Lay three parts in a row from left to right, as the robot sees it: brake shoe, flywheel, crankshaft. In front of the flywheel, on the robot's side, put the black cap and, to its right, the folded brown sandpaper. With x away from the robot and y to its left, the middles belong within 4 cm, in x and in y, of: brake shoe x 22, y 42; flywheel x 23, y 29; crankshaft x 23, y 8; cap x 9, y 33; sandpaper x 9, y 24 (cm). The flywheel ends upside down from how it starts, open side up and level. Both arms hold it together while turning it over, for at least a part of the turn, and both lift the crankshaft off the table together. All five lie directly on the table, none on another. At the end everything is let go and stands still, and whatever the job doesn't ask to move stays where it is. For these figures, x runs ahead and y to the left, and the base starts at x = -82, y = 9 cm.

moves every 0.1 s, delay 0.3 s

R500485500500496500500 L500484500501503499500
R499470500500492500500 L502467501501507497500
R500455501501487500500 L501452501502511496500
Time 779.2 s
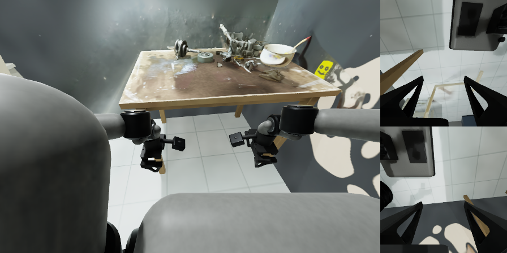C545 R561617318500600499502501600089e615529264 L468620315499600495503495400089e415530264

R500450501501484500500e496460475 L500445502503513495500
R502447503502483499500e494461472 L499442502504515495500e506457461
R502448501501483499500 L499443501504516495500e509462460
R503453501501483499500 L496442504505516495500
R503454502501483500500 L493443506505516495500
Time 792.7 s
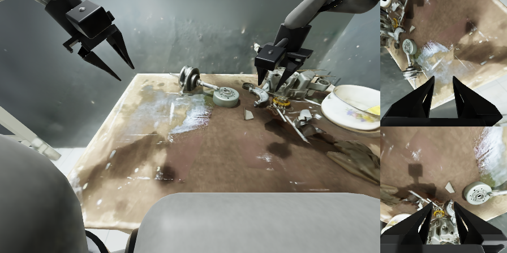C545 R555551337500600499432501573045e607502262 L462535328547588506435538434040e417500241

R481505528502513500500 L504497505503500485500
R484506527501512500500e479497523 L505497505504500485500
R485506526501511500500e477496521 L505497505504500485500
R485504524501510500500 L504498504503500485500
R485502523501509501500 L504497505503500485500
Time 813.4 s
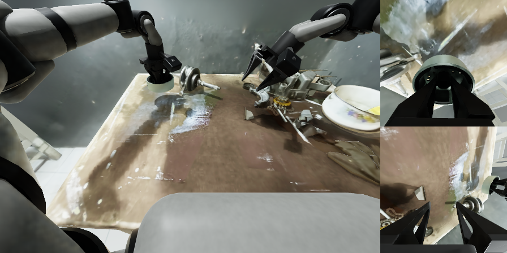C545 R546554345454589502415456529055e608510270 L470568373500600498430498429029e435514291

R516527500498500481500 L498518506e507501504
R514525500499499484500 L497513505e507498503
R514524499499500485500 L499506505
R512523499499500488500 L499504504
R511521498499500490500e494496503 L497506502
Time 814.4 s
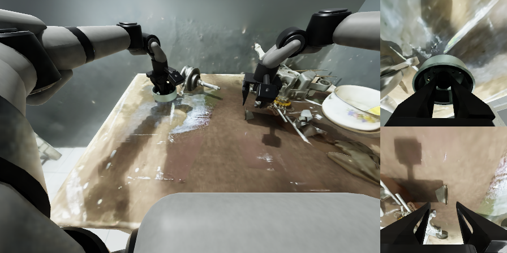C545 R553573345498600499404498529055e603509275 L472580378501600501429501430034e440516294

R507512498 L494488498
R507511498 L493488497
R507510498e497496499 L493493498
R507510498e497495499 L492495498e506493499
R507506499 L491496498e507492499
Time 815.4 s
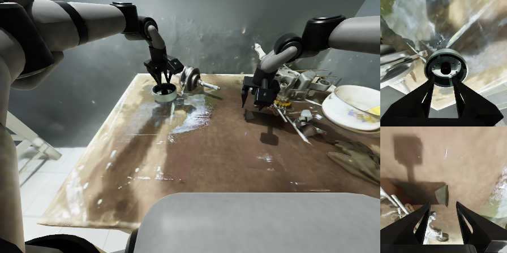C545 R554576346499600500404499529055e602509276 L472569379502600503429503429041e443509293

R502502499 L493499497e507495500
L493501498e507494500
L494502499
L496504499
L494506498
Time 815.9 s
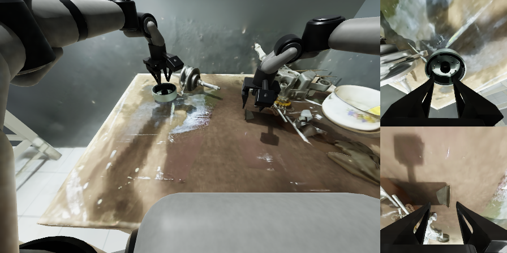C545 R555577346500600499404500529055e602509276 L472567378501600501430502429041e444508293

L493506498
L494506498
L495504498
L496503499
L497502499
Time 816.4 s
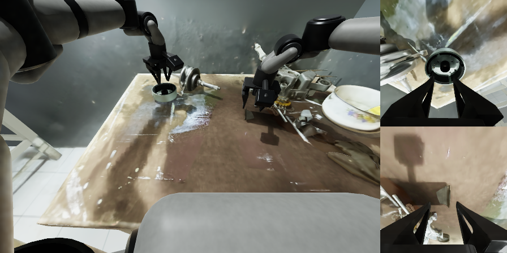C545 R555577346500600499404500529055e602509276 L472567378501600501429501429041e445507293

L498501500
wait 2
R500503500
R500505500
R500507500
R499505500
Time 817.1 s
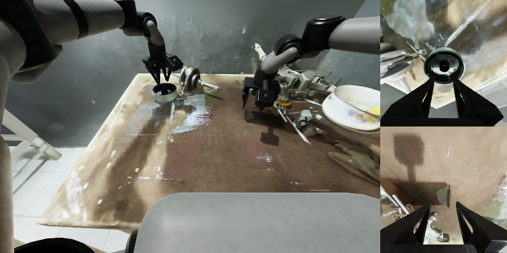C545 R555577346500600500404500529055e602509276 L471567378501600501430501429041e445507293

R499506499
R499507499
R499508500
R499506500
R499506499
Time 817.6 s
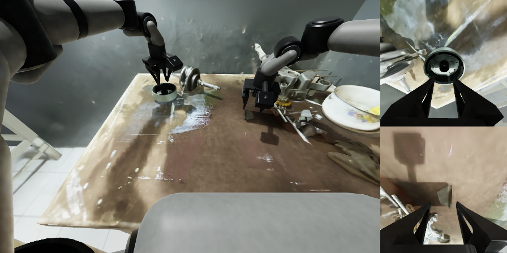C545 R556578346501600500404501528055e602509276 L471567378501600501430501429041e445507293

R499507499
R499508499
R498506500
R498506500
R498507500
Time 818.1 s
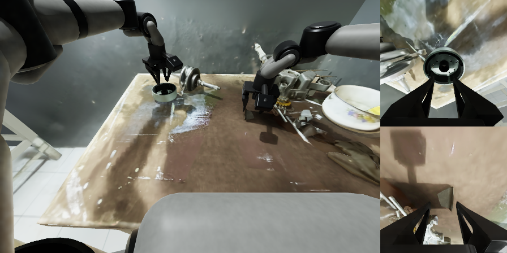C545 R556581346501600500404501528055e603510276 L471567378500600501430501429041e445507293

R498508500
R498507499
R497506499
R497507499
R497506500
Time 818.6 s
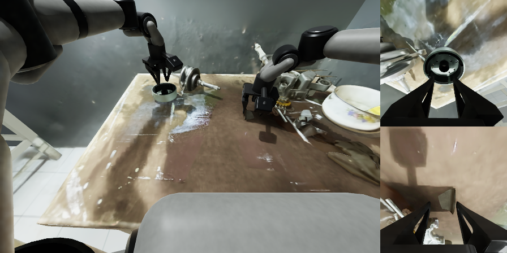C545 R557583346501600500404501529055e603511277 L471567378500600501430501429041e445507293

R497507499
R497507500
R498506500
R500500500500500500500
hold
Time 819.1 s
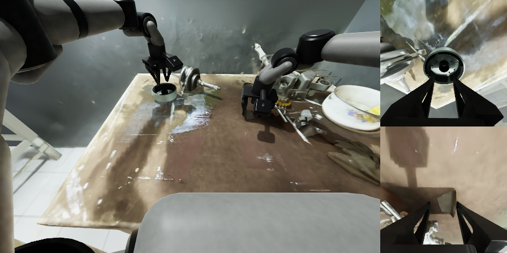C545 R557585346501600500404501529055e603512277 L471567378500600501430501429041e445507293

hold
hold
R499501500500500501462
R499500501500500500462
R499501500500500500476
R499501500500500500487
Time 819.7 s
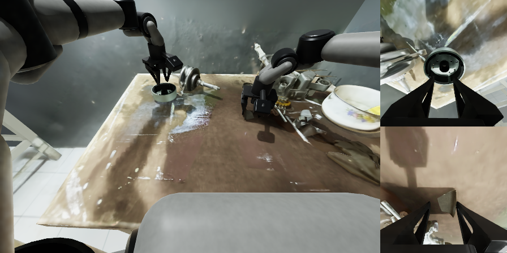C545 R557585346501600500404500529048e603512277 L471567378500600501430501429041e445507293

R500501500500500500487
R500501500500500500487
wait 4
R500494500 L488498496
R500487500 L475496492
R501481500 L465494490501498500500
R499475501 L465493489500497500500
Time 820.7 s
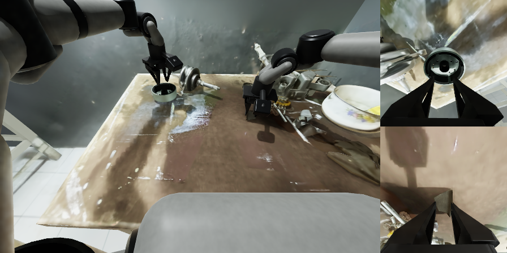C545 R557585346501600500404500529030e603511277 L471567378500600501429501429041e445507292

R484480502501501501490 L471492491500497499500
R471489502501502501490 L474491492501497500500
R473495501 L482494494
R469494499500501500490 L485495495501498500500
R467495500500505500490 L487495495500498499500e501493494
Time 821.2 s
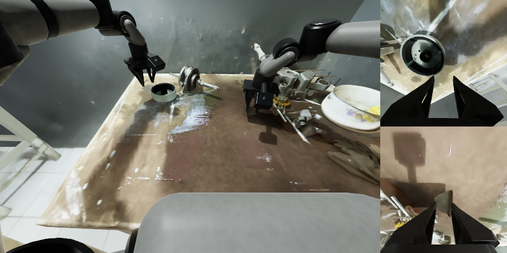C545 R554579346501600500405501530030e602509277 L455566374501600500432501427041e439506288

R462495499500504500490 L484495494500498500500e501493494
R460496497499503500490 L483492498502497500500
R461496498500504500490 L487493497502498499500
R462496498500505500490e479492512 L486493497
R462496498499505501490e477491512 L485494497501498499500
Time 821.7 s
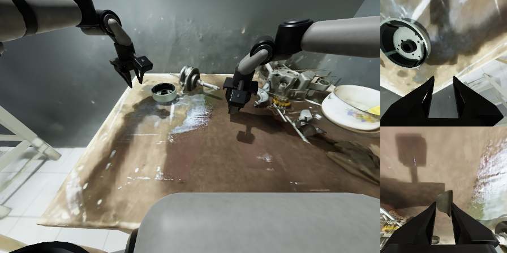C545 R537578347500600501407500536030e597509283 L446565370499600498435498424041e437504284

R461494500500505501490 L484495496501497500500
R466495501501504501490 L485495496501497500500
R465496499500504501490 L486495496
R464496500500505501490 L486494496501498499500e502495496
R472496500500503500490 L488495497e504495498
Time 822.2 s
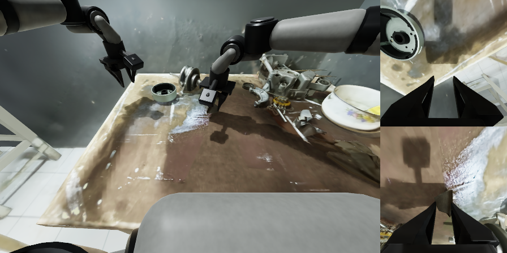C545 R519577347501600500410501544030e587508289 L439563368500600500438500422041e435503282

R471496499500503500490 L488494498501498500500
R467495500500505500490 L492494499
R464496499500504501490 L489494498501499500500
R464498498e471496508 L488496497
R471502499e474496506 L488496497501498500500
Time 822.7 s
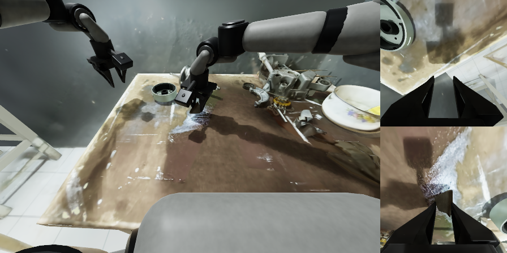C545 R504578347500600500414500550030e578508295 L432562366500600499440499420041e435502280

R475504500 L489496498
R481508499 L491496498
R485511500 L492496498
R492513500 L494497499
R496512501 L494498499e505498501
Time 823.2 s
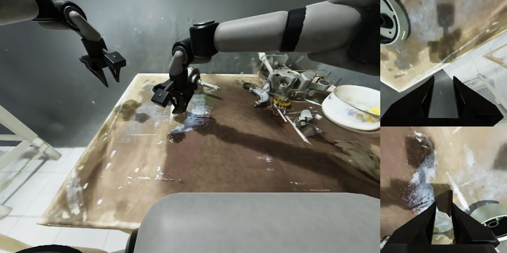C545 R490578347500600500415500552030e567509299 L427561365500600500441500419041e434502279

R499508502 L497499499e506497502
R500506502
R500502502500502500520 L507496505
R500500502500501500520 L506496504
R500497501500501500515 L504498503
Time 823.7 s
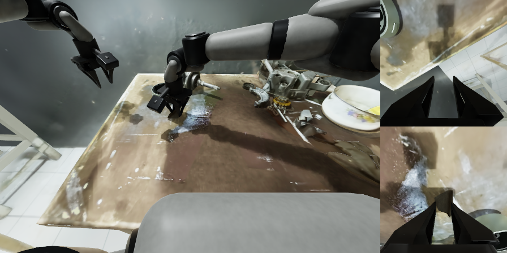C545 R486583346499600499415500552030e563511301 L422561363499600499443498418041e434502279

R500495501e497492497 L502498502
R500484501e497487494 L502499501
R500473501
R509468498 L516500500
R520467497 L529501499500499500500e507490493
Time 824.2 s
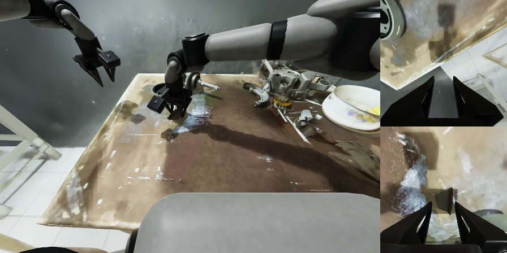C545 R487583347500600499415500553048e563511301 L424560364500600500442500418041e435501279

R517480498 L523500499e507491495
R522487498 L522498500500497498500
R529490494 L530500499500494496500
R536488493 L536502497500494496500
R524492498e513487485 L520501498500496498500
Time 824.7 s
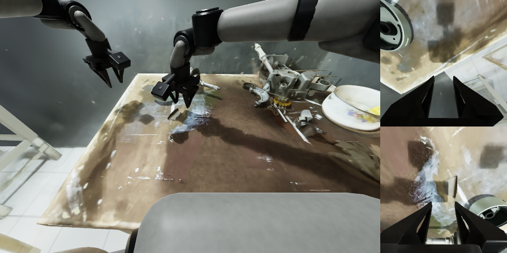C545 R493573346500600500416500554048e568504296 L432560363501600500443500418041e437499278

R522495497e511488486 L519500499500495498500
R523494494 L527501498499492496500
R532492494 L537502496499493495500
R523494498 L523501498500496497500
R521495497 L523501498500495497500
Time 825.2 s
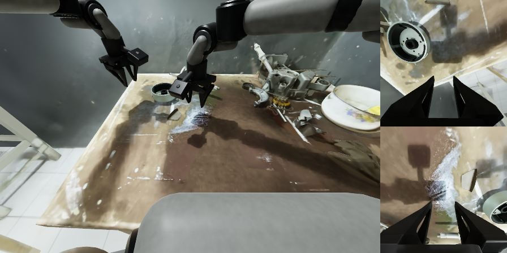C545 R505570343500600499415501553048e577500290 L447560363508600501451504413041e438496275

R524494494 L529502498499491495500
R531494494 L537502497499491494500
R520494498 L524502498500495497500
R519495497 L522503497499494497514
R522495494 L528503498499491495514
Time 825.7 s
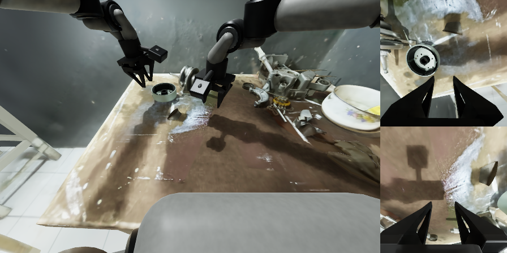C545 R519568341500600499415501553048e585498283 L462560362517599502463508407041e440493274

R530494494 L537503497499491494508
R519494498 L523502497499495497500
R518495498 L521502497499494497500
R522495496 L528502498499490495500
R529494496 L535502497499491494500e501502504
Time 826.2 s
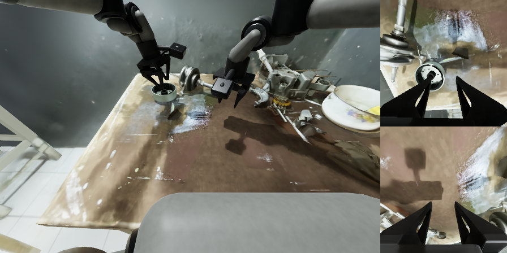C545 R531567339500600499416500554048e592497275 L477560362525597504476510404054e442491274

R530494496 L536502497499491494500e501503506
R529494495 L537502498499490492500
R526495495 L529506497499491494500
R526495496 L532507495498492494500
R528494495 L535503497499491494500
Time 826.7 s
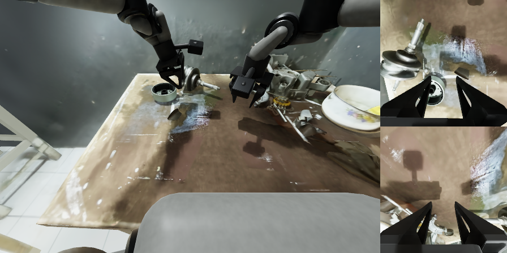C545 R542565337499600499415499553048e597496268 L492560361534594509493512401054e444491275

R525495496 L530503497499493495500
R525495496 L530506496498493495500
R527495495 L532506497498490494500
R523495497 L527506495498493496500
R523495497 L528507495498494496500
